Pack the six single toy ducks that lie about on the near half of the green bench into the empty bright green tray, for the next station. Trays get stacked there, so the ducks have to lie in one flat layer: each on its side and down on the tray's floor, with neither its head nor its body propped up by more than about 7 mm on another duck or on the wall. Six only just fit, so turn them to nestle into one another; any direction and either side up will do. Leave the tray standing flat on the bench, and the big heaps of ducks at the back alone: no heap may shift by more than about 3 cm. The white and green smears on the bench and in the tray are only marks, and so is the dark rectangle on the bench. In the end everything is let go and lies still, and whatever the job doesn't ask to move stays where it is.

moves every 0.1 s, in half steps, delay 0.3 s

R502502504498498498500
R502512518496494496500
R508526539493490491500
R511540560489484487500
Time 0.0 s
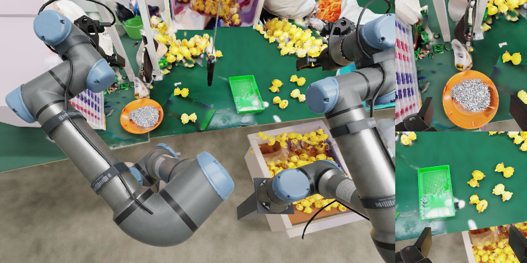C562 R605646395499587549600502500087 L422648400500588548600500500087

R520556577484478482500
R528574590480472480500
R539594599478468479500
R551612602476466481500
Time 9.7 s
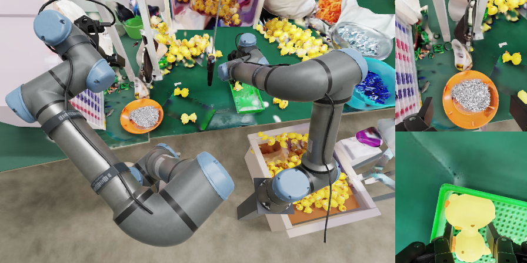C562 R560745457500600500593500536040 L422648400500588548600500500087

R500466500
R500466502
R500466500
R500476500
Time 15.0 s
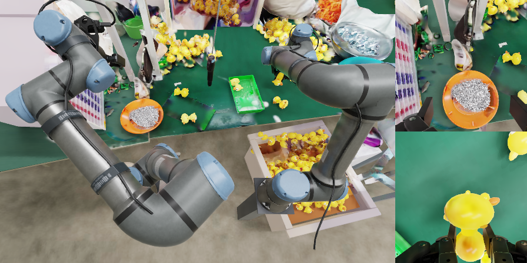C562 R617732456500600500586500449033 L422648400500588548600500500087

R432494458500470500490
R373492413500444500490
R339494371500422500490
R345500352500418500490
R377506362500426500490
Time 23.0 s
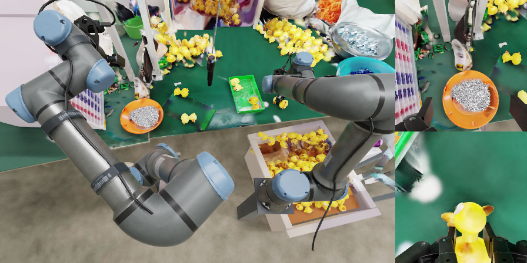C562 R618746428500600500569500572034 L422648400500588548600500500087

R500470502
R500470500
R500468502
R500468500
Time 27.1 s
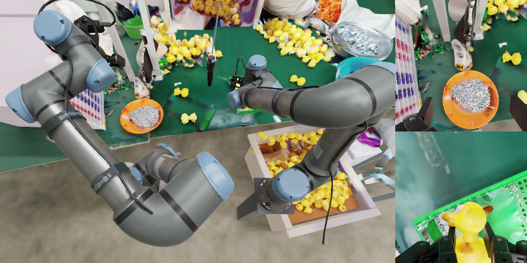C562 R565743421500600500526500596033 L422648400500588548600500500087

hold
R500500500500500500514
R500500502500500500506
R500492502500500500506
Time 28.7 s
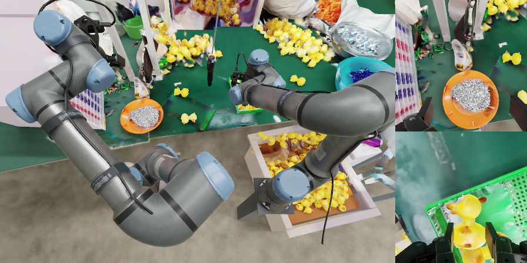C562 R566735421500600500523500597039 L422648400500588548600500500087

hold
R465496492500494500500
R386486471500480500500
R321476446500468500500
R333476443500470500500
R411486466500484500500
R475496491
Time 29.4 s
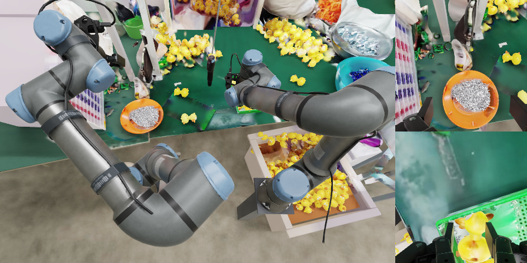C562 R554733418500600500516500599039 L422648400500588548600500500087

hold
hold
hold
R474502499500496500500
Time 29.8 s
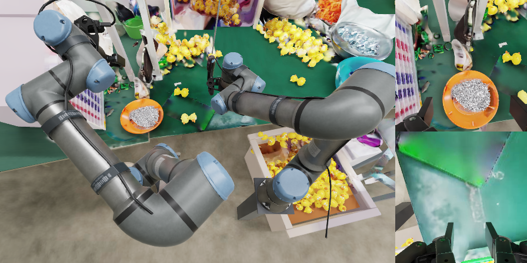C562 R538731412500600500506500600039 L422648400500588548600500500087

R402506493500486500500
R315514477500474500500
R261520455500468500500
R269524438500470500500
R335520445500478500500
R421512469498488500500
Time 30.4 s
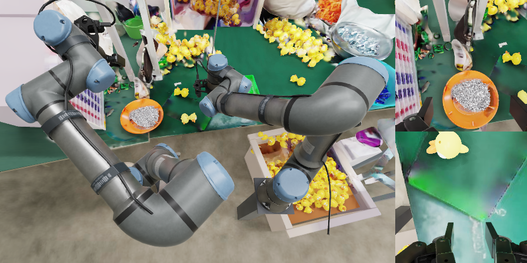C562 R517732410500600500496500600039 L422648400500588548600500500087

R481504492
hold
hold
hold
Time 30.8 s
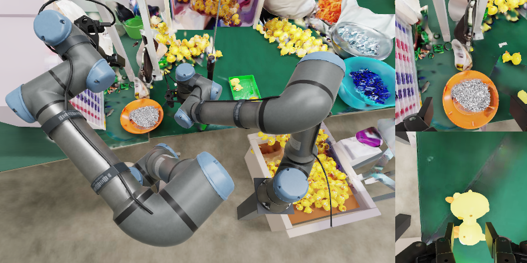C562 R490735402500600500483500599039 L422648400500588548600500500087

R502510500500500500520
R504516502500500500520
R504524504500500500519
R504528504500498500506
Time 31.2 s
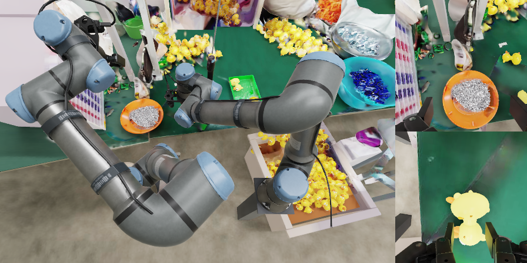C562 R490735402500600500483500599040 L422648400500588548600500500087

R504532502
R504532500
R502530500
R500530500
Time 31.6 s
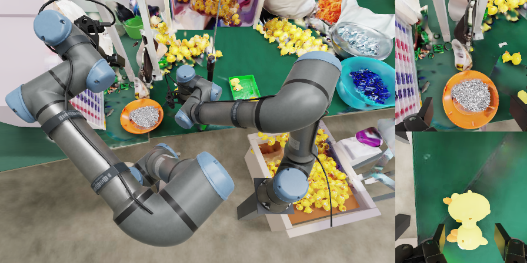C562 R491739403500600500482500598059 L422648400500588548600500500087

R500524500
R500518500
R500506500500500500460
R500502500500500500460
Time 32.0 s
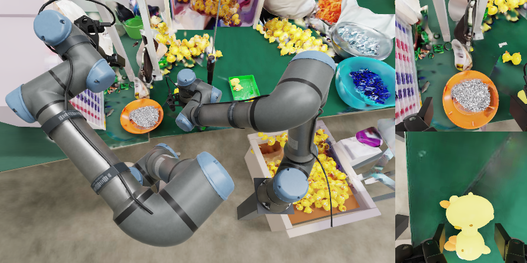C562 R491745403500600500482500598059 L422648400500588548600500500087

R500498500500500500460
R500496500500500500460
R500494500500500500466
R500492500500500500466
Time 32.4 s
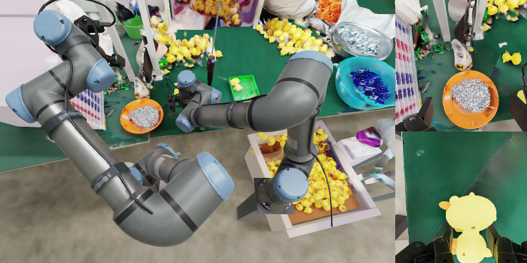C562 R491746403500600500482500598037 L422648400500588548600500500087

R500484500502500500466
R498476500
R498468502
R498468500
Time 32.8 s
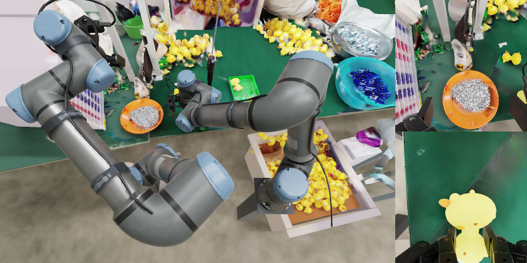C562 R492746403500600499482501598033 L422648400500588548600500500087

R498466500
R500466500
R498466502
R498468502
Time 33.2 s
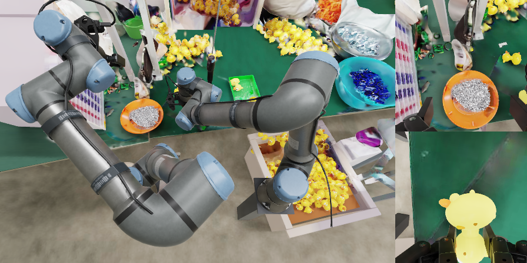C562 R492741403500600500482500598033 L422648400500588548600500500087

R498468502
R500468500
R500476500
R500488500
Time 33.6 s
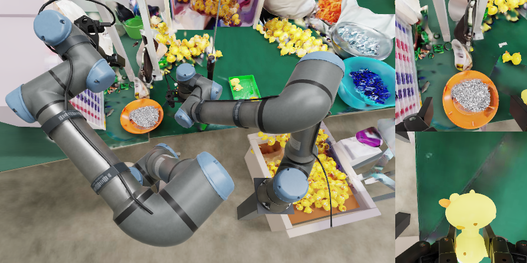C562 R491735403500600500482500598033 L422648400500588548600500500087

R498496502
hold
hold
hold
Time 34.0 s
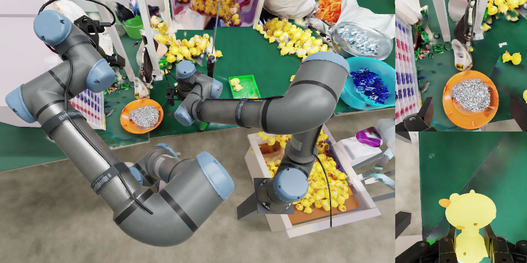C562 R491732403500600500482500598033 L422648400500588548600500500087

hold
R531494510500508500490
R608486526500526500490
R703480537500550500490
R761478527500562500490
R751484508500562500490
R678492494500544500490
R583498493500522500490
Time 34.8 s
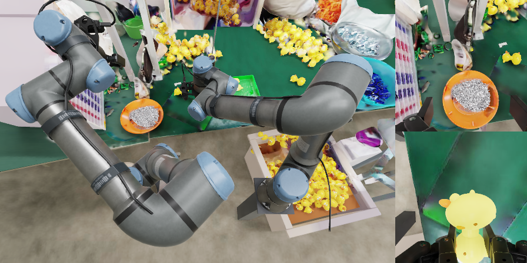C562 R514730407500600500501500600033 L422648400500588548600500500087

R521500496
hold
hold
hold
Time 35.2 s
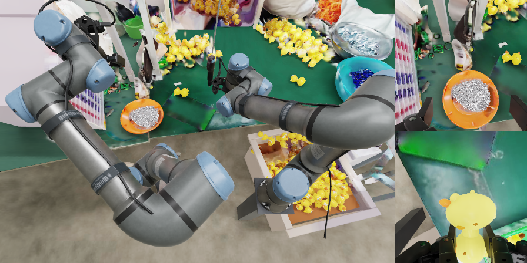C562 R543728407500600500526500597033 L422648400500588548600500500087

R520502536500514500490
R576510615500546500490
R641522683500576500490
R647528665500572500490
R587518586500538500490
R526506523500510500490
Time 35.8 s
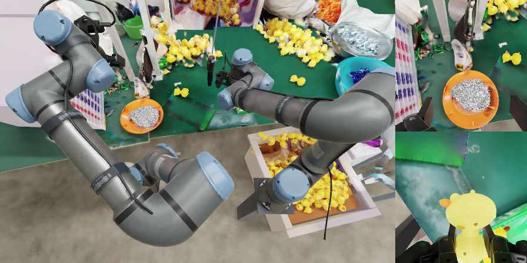C562 R551729419500600500541500591033 L422648400500588548600500500087

hold
hold
hold
R500508504500504500490
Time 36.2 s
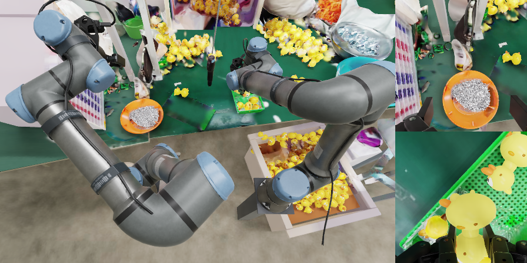C562 R565732435500600500562500579033 L422648400500588548600500500087

R501514508500506500490
R503522510500508500490
R503526508500506500490
R502530504
R502534500
R502534498
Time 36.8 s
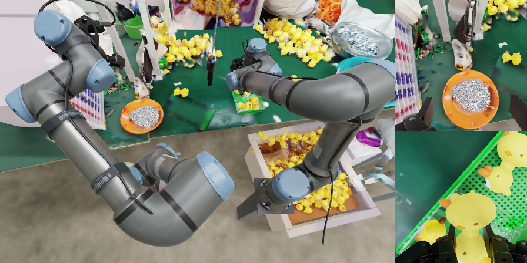C562 R566734436500600500564500576033 L422648400500588548600500500087

R502534498
R500532496
R500530496500496500490
R499524494500494500490
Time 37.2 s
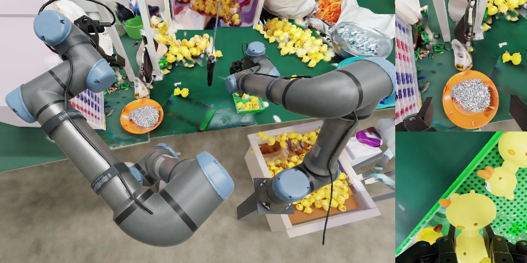C562 R566740436500600500565500576033 L422648400500588548600500500087

R499516492500492500490
R497510492498494500490
R499506494
R498504498
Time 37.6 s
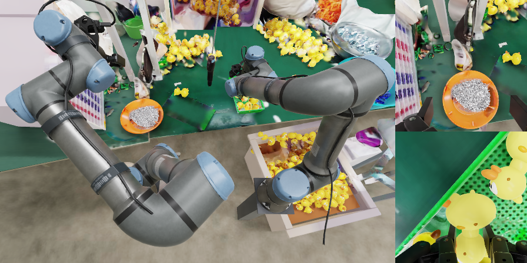C562 R566744436500600500564500577033 L422648400500588548600500500087

hold
R500502498500498500514
R500502498500498500506
R500494498500498500506
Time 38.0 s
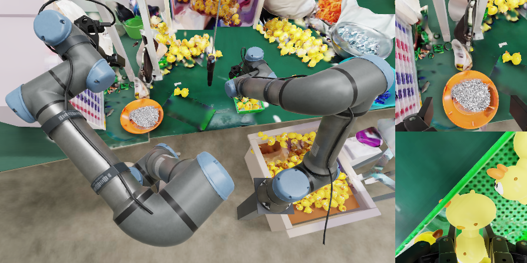C562 R565745435500600500562500578033 L422648400500588548600500500087

R498484500
R498474500
R498470500
R500468500
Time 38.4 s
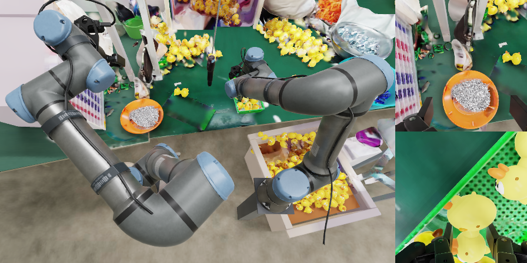C562 R566745435500600500561500579040 L422648400500588548600500500087

R500468500
R500468500
R500468500
R500478500
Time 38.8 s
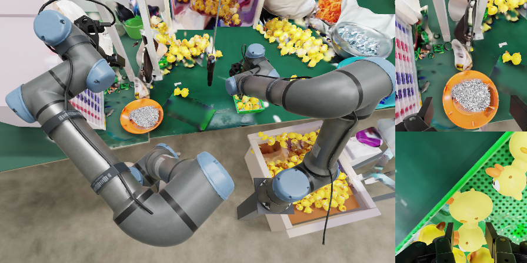C562 R565740435500600500561500579039 L422648400500588548600500500087

R500490502
hold
hold
hold
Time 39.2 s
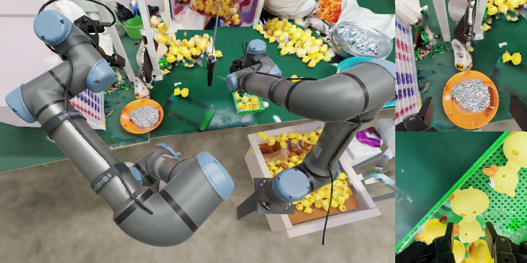C562 R565735435500600500561500579039 L422648400500588548600500500087

hold
R477498485500494500500
R423492447500480500500
R361484394500460500500
R328480350500446500500
R336482331500442500500
R371488341500450500500
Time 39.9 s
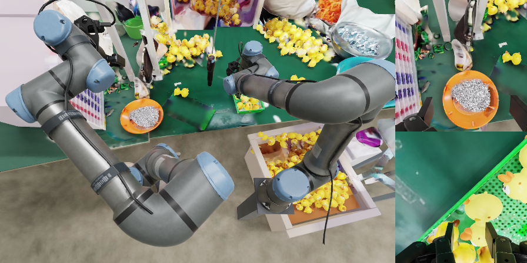C562 R557734429500600500555500583039 L422648400500588548600500500087

R420494386500464500500
R466498446500484500500
R492500485
hold
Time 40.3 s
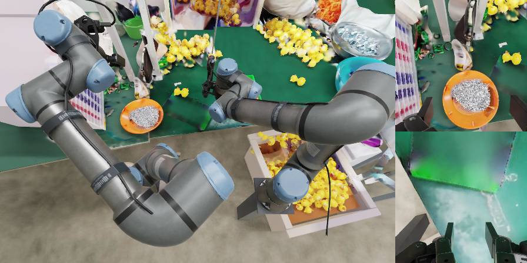C562 R530731402500600500525500597039 L422648400500588548600500500087

hold
hold
hold
R493498507
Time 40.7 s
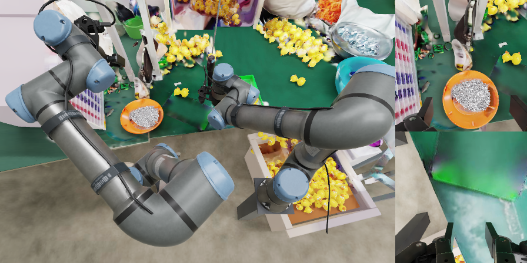C562 R528731397500600500521500598039 L422648400500588548600500500087

R471494527
R442488554
R413488581
R392490601
R379496613
R374504619
R374514621
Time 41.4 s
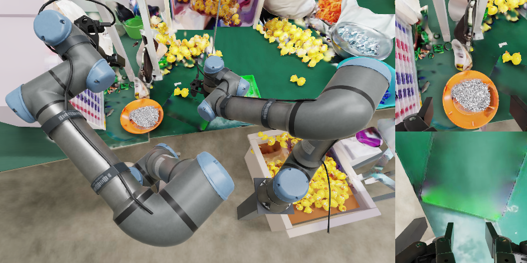C562 R516729408500600500521500598039 L422648400500588548600500500087

R383524614
R396530601
R414532583
R434530565
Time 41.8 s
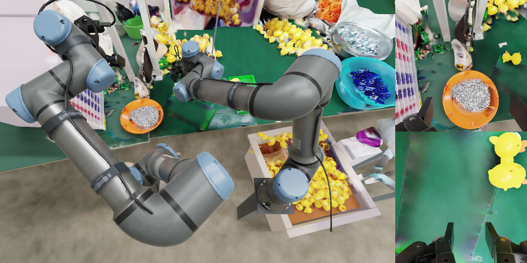C562 R493730429500600500521500598039 L422648400500588548600500500087

R461522540
R484512518
R498504504
hold
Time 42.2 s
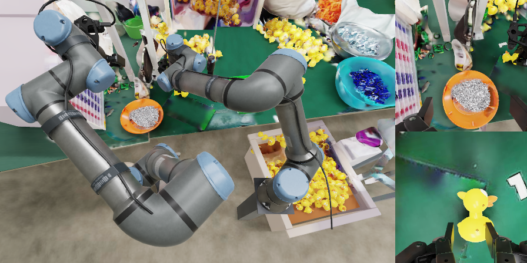C562 R478734444500600500521500598039 L422648400500588548600500500087

hold
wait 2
R502510502500498500520
R504516504500498500520
R503524506500498500519
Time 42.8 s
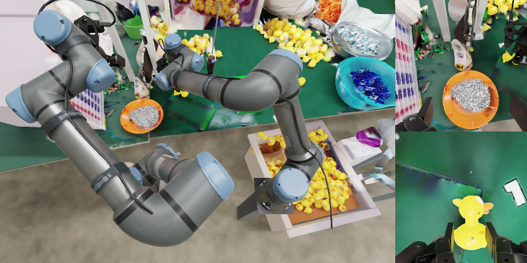C562 R477735445500600500521500598039 L422648400500588548600500500087

R504528504500500500506
R502532502
R502532502
R502532502
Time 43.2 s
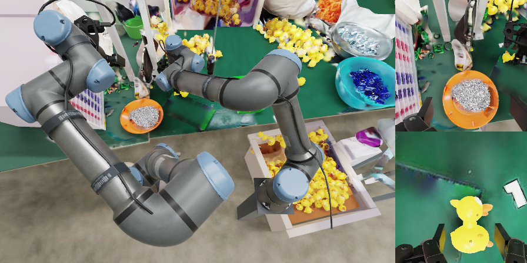C562 R477738446500600500520500598059 L422648400500588548600500500087

R502532500
R502524498
R500518498
R500508500500500500460
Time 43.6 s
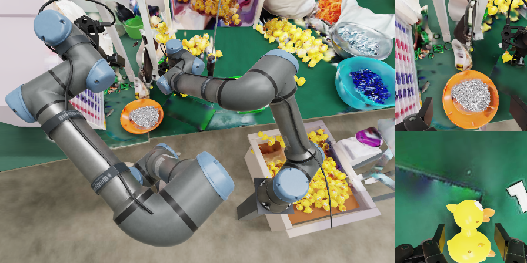C562 R478743446500600500520500598059 L422648400500588548600500500087

R500504500500500500460
R500498500500500500460
R500496500500500500460
R500494500500500500466
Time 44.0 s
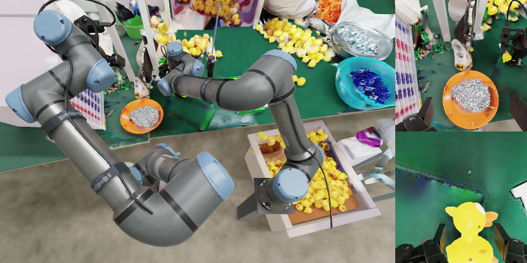C562 R478746446500600500520500598050 L422648400500588548600500500087

R500492500500500500466
R500484500500500500466
R498474500
R498468502
